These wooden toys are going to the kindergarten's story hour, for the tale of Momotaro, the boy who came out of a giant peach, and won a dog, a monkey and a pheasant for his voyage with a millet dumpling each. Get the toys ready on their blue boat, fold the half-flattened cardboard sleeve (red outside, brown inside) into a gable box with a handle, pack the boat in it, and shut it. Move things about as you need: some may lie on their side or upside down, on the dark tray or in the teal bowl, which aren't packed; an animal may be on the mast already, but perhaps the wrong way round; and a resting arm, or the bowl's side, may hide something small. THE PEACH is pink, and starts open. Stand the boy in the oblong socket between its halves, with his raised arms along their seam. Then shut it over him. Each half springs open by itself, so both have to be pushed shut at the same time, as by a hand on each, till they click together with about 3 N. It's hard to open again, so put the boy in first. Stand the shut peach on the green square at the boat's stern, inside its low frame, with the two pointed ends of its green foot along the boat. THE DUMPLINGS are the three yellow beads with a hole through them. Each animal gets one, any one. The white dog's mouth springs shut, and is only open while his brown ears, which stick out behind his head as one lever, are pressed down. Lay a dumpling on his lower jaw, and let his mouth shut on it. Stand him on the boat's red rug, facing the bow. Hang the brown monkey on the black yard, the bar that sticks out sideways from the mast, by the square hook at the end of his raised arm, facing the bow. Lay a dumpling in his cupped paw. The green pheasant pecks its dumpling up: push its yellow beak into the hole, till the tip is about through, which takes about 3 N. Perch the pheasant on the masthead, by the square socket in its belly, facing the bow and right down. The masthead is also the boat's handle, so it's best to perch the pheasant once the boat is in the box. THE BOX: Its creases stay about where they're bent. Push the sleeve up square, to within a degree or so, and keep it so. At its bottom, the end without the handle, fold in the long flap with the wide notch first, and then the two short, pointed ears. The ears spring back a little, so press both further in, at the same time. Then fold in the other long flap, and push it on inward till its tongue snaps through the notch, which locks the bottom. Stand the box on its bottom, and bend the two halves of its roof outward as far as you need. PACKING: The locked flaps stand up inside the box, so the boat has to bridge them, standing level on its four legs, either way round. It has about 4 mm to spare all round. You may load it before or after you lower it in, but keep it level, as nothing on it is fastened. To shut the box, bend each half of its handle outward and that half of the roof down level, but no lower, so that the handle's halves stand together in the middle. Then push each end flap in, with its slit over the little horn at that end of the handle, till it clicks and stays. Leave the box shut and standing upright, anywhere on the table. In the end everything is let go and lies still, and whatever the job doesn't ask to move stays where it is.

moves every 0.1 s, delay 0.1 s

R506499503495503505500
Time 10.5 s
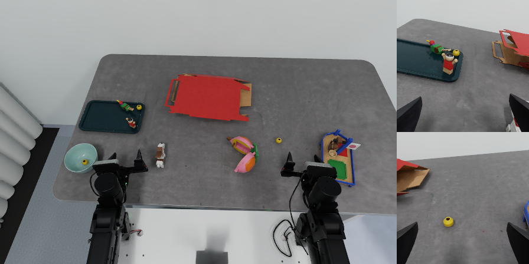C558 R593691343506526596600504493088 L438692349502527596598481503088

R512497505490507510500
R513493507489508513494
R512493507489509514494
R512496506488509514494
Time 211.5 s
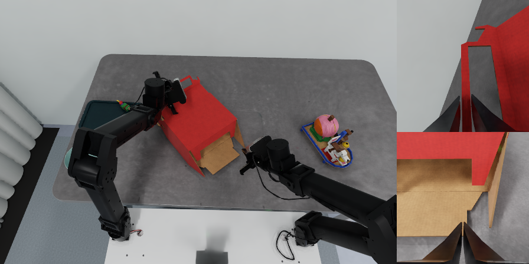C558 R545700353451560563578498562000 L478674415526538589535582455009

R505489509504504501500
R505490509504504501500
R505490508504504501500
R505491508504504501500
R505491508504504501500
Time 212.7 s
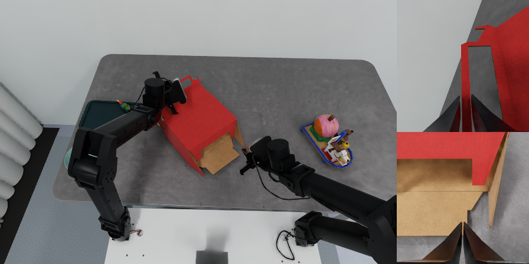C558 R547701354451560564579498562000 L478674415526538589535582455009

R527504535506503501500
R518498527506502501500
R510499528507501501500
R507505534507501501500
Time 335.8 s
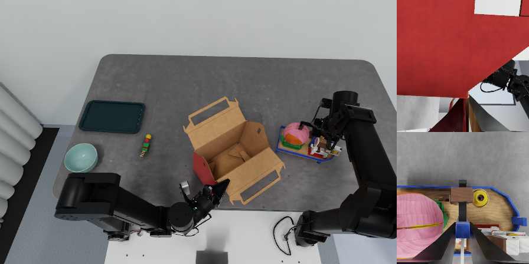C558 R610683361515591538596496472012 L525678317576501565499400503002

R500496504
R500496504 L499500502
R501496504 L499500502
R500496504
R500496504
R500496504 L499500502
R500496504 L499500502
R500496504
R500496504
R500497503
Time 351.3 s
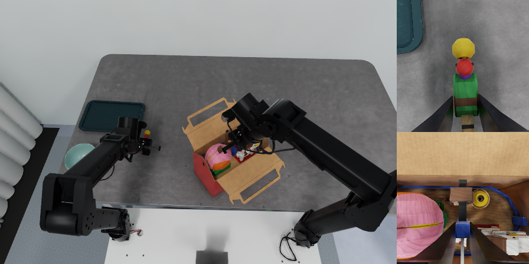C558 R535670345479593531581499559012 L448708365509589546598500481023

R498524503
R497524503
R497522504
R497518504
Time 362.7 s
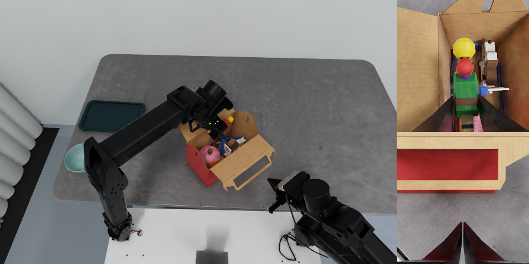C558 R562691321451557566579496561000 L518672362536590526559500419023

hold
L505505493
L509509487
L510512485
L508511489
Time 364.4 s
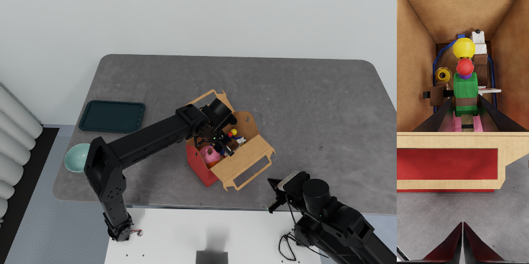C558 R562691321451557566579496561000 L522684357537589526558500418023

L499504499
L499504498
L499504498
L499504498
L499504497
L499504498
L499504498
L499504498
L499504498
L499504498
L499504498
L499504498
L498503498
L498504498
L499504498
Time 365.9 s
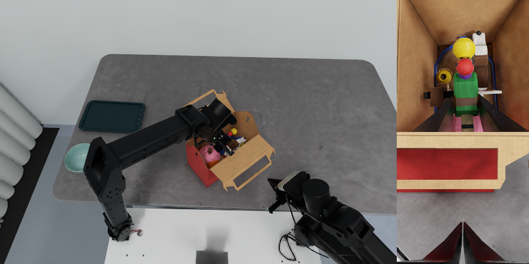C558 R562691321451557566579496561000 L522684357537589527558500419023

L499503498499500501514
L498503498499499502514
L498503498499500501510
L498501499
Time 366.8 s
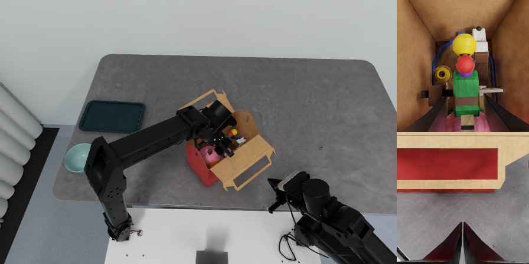C558 R562691321451557566579496561000 L522685356536590525558500419035

L489475495
L489467493
L487461491
L486459490
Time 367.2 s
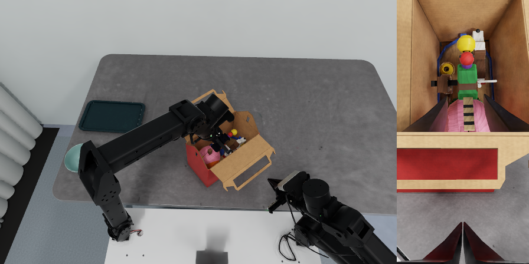C558 R562691321451557566579496561000 L518674355536589526559500419035

L484459491499499497500
L482461492498498493500
L477477492497497486500
L474492491498497482500
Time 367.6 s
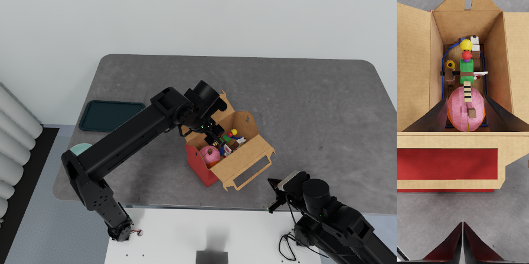C558 R562691321451557566579496561000 L511660352544586526560493421035

L474498492500497479500
L477496494503498478500
L477493494505499477500
L476493493507500478500
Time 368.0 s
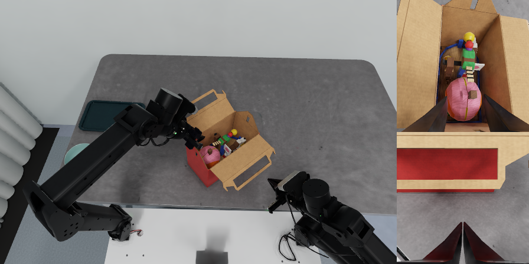C558 R562691321451557566579496561000 L499661349564572528560477424035

L475493493510501479500
L474493493513502480500
L474494494515504482496
L474495495518505484500
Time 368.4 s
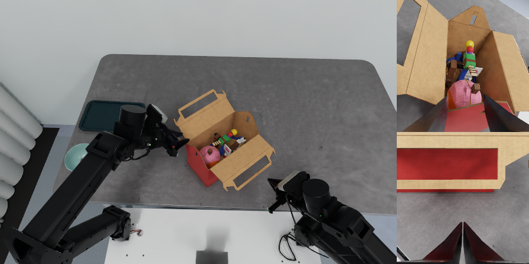C558 R562691321451557566579496561000 L488661346579549536554471421034

L477500501520505486491
L481504506520505487492
L488510515520505489487
L493513520520506491490
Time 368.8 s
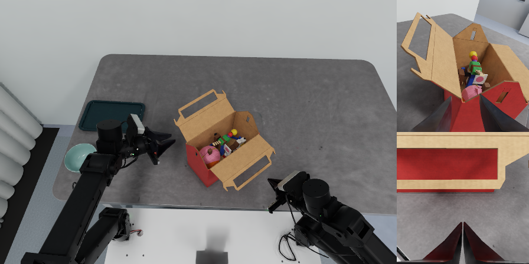C558 R562691321451557566579496561000 L480666349587527541546479414022

L496510519517504494495
L498506516514503496482
L500505515512503497483
L500507513509502498494
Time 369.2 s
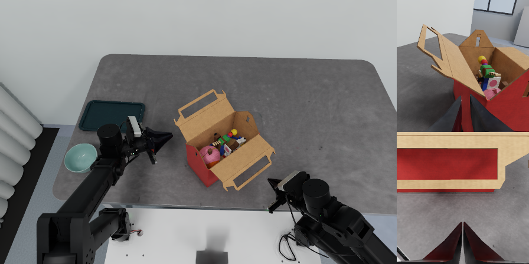C558 R562691321451557566579496561000 L479672356591514540541490410000

L500505510508502499500
L500503508506502499500
L500503507505501499500
L500503505504501499500
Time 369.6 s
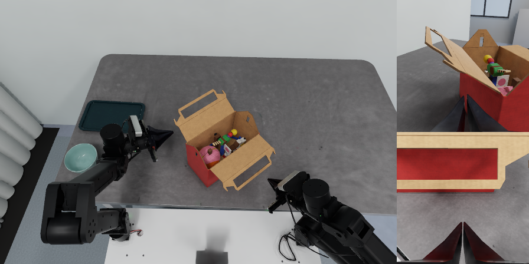C558 R562691321451557566579496561000 L479675360592510539539495408000

L500503505504501499500
L500503505503501499500
L500503505503500499500
L500501503
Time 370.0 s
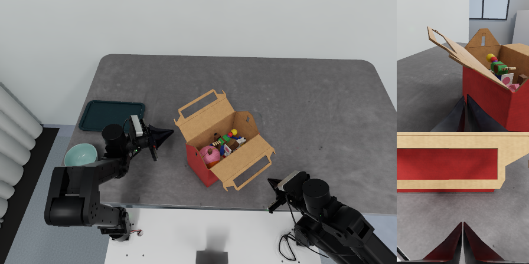C558 R562691321451557566579496561000 L479676362592508538538498408000

hold
hold
hold
hold
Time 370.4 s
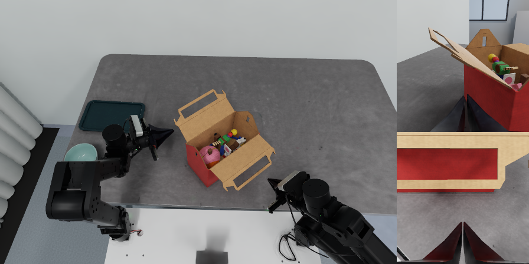C558 R562691321451557566579496561000 L479676363592507538538499408000

R494502510 L506501501
R487503520 L513501503
R484490520 L515500505
R486477515503498503500 L514499507
R492471508503498503500 L512496506
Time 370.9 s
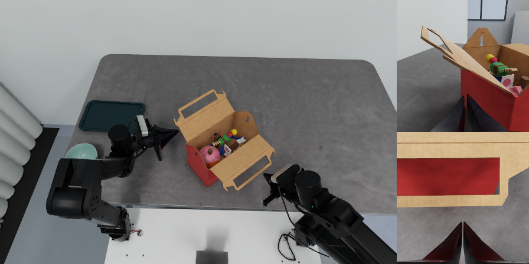C558 R559690327453558566580496560000 L485677363593507537537498407000

R496471502501498501500 L512495505
R498472499 L512495504
R498474499 L511496504
R497477502 L509494502
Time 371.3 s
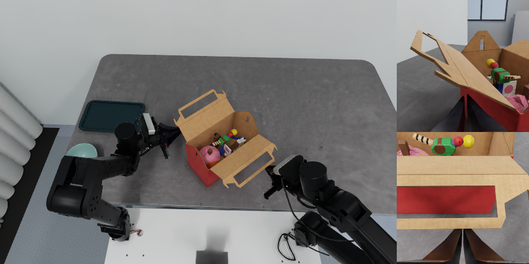C558 R558679328451557566579496561000 L490676364593507537537499407000

R495477504 L507492499
R493476506 L506490497
R493476508 L505489496
R492478511 L505489495
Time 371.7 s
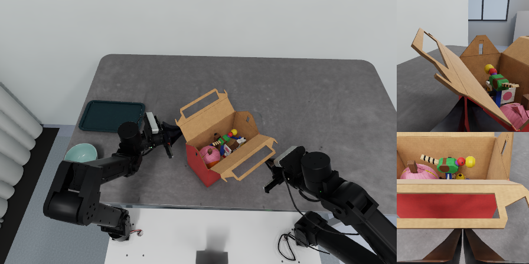C558 R555669330451557566578496562000 L492672363592507538538499408000

R490480512 L505490495
R489482514 L506491494
R488482516 L507492494
R487487518502500502500 L507492493
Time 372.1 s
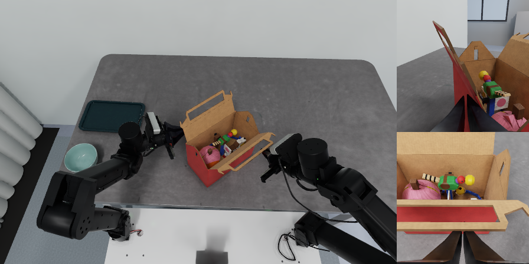C558 R552663336452559565578496562000 L494669360592507538538499408000

R486492520503500503500 L507493493
R486504519503500502500 L507495492
R486510518503500503500 L507497491
R486512518504499503500 L507499491
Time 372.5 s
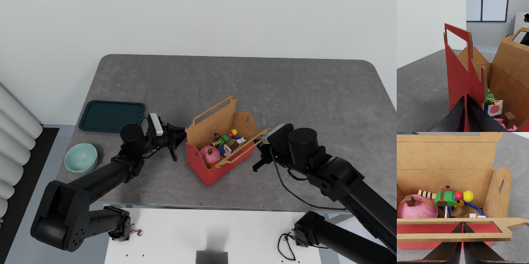C558 R547665343451557566579496561000 L497667357592507538539500408000

R485510518505499504500 L507499491
R483506519507499506500 L507500492
R483503520509499507500 L506501493
R485502518508499507500 L505501493
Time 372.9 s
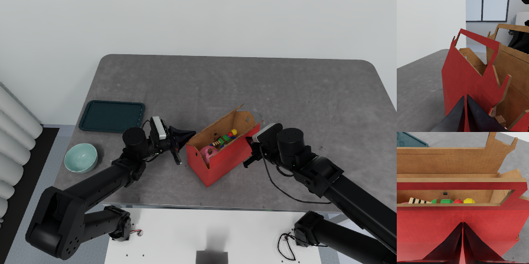C558 R542670350449550570579496561000 L499667354592507539539500408000

R487502515506499506500 L506501492
R492499509504499504500 L504501495
R495497504503499502500 L502501498
R503493492 L486498497
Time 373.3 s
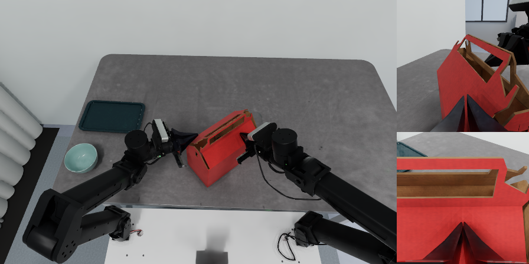C558 R539672353447544572579496561000 L500667352592507539539500408000

R509489484 L473496496
R508492487 L479497496
R508496489 L483498495
R509495489 L482497496
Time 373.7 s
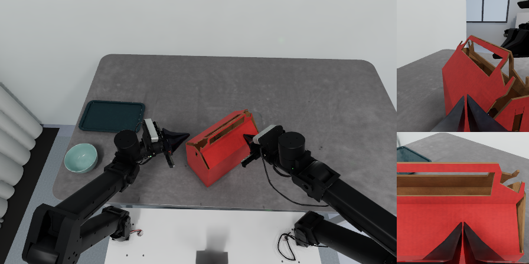C558 R542668349446543572579496561000 L492665351592507539539499408000

R509493489 L482496496
R506495492 L487498496
R506497492 L494499497
R505497492 L498500498
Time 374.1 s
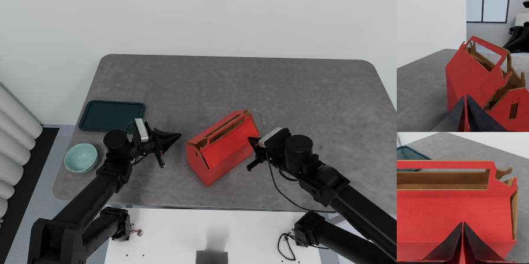C558 R545666345446543572579496561000 L487664351592507539539499408000

R505496493
R505496495
R504496495
R504497495
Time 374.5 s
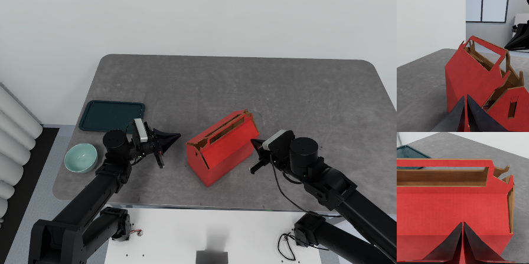C558 R546664343446543572579496561000 L486664351592507538539499408000

R504497495
R502498497
R501499498
hold
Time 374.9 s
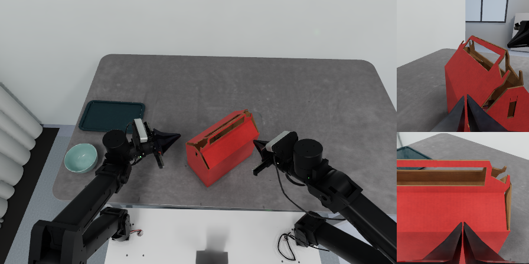C558 R548663341446543572579496561000 L486664350592507538538499408000

hold
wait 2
R513500508498500498500 L502495496496498501522
R526500516496500496500 L504491492491497503522
R530501518496498495500 L505488491488496504515
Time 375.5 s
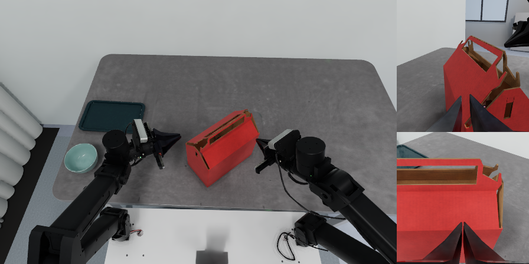C558 R554663345450546573581496559000 L487661348592510538539496408019

R516502509497496496500 L502496496491497503500
R508503515498496498500 L502496495491497504520
R508504526498497499500 L503492493490496506520
R509503533 L504488491490496507512
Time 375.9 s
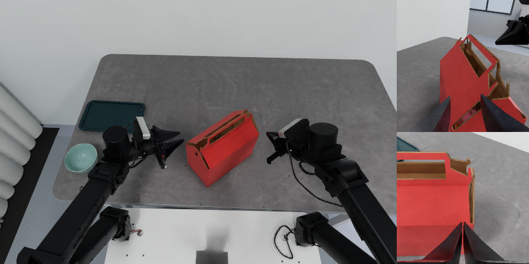C558 R560665352451552570580496560000 L489658346590519540543488410038

R501502534 L504492493489495508514
R494501535502498500500 L504493494489496509513
R492501537 L505492494490496510507
R495500524 L503497497494497507500
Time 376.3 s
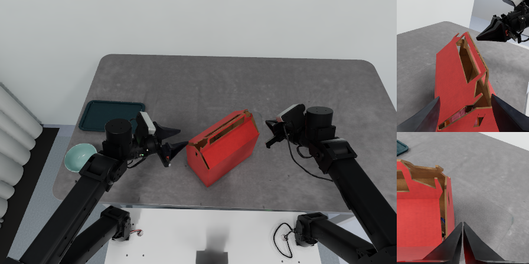C558 R560668365450554568579496561000 L491653342585534540548481414051

R495500524 L504498499494497507514
R494502531501499501500 L508496501493497509514
R493504538 L511492501492497510508
R495502524 L506496501495497507500
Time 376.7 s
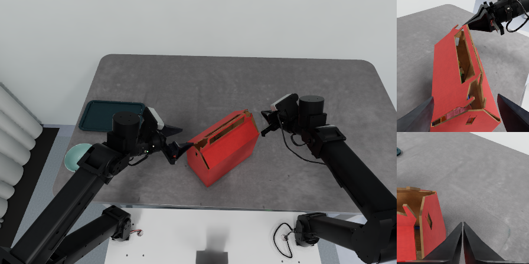C558 R559670377450554568580497561000 L494651342580546538552480417064

R497498509 L514499506494496509514
R498497502 L525498512491496513514
R498498501 L531498518492496515508
R498499501 L530501519494497517500
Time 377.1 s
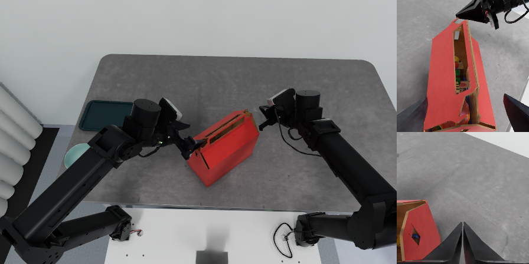C558 R558669379450553569580496560000 L503650345571561535557481420077

R498499501 L521502514496498513500
R498499501 L520502513498498512500
L520500513499498512500
L521499513499499511500
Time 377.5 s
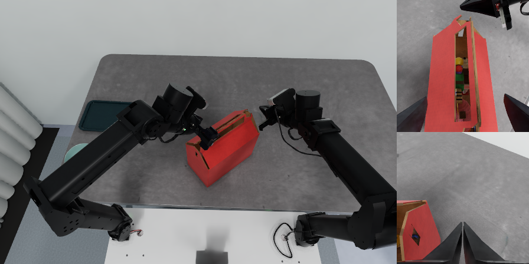C558 R558669379450553569579496561000 L513650350559574534560489421077

L511502509499499508500
L509501507500499507500
L510500507500500507500
L511500507500500506500
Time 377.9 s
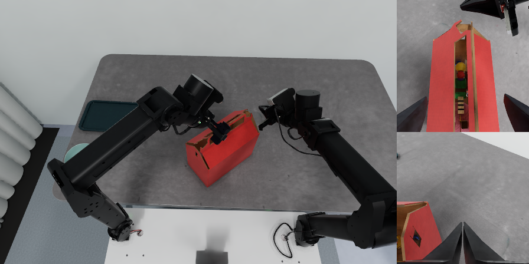C558 R558669379449552568579497561000 L518650353551580533561494421077

L508501505500500505500
L507501505501500505500
L507501505501500504500
L507501505501500504500
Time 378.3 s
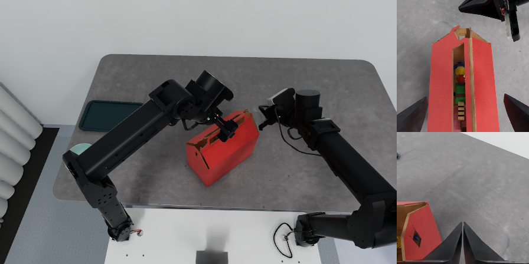C558 R558669379449552568579497561000 L521651355546582532561497420077

L507500505501500504500
L506501504501500504500
L503501502
L501501501
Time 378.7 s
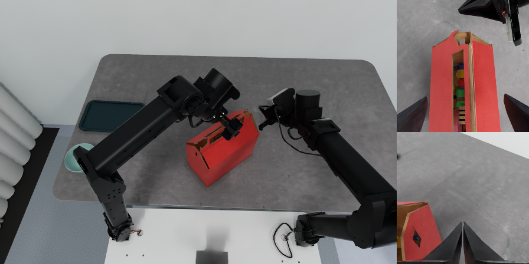C558 R558669379449552568579497561000 L523651356543584532560500420077

hold
L502500502
L502500502
L501501502
